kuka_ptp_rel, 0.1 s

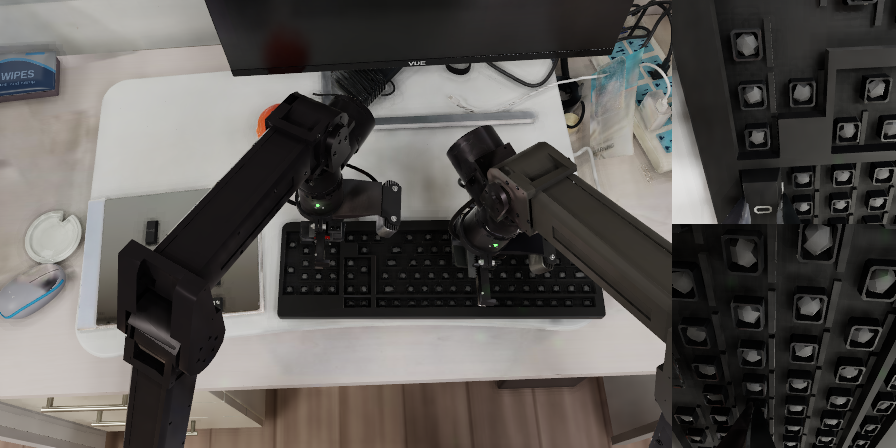R joints 28 106 82 -57 -11 120, 317 -91 25, 0 24 -97, -100 2 0, 0. L joints -30 126 114 -80 -1 60, 360 89 27, -9 3 -100, -100 2 9, 16. Camera 5 7 867, 40 7 -91, 0 -100 -8

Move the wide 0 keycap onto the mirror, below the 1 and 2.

L: PTP_REL {A1 -0.03, A2 0.37, A3 2.49, A4 -1.93, A5 0.00, A6 -0.03}
L: GRIP(0.0)
